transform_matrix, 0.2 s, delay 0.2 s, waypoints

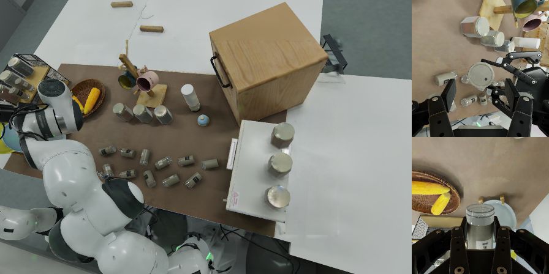R 479 265 246, -1 61 -79, -100 -5 -2, 40. L 463 320 293, 35 -62 -70, 32 -63 71, 67. Camera 246 -572 936, 31 23 -92, 20 -96 -17
right matrix: 0.051 -0.999 -0.012 0.479 -0.790 -0.048 0.612 0.265 -0.611 -0.021 -0.791 0.246; gripper: 0.040
left matrix: 0.883 0.316 0.348 0.463 0.470 -0.626 -0.623 0.320 0.021 0.713 -0.701 0.293; gripper: 0.067

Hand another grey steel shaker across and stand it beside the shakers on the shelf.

right matrix: 0.043 -0.999 -0.033 0.478 -0.768 -0.054 0.638 0.278 -0.639 -0.002 -0.770 0.256; gripper: 0.000
left matrix: 0.870 0.343 0.354 0.472 0.493 -0.597 -0.633 0.310 -0.005 0.726 -0.688 0.284; gripper: 0.068
